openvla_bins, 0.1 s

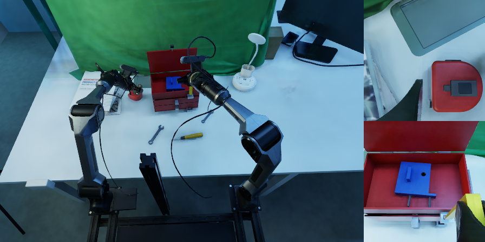R 46 -186 887, -10 -25 96, 99 -11 8, 14. L -258 -178 1101, 23 5 97, 90 37 -23, 89. Camera 914, 0 -54 -84

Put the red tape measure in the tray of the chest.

127 129 129 129 128 128 0 128 130 133 128 129 131 231
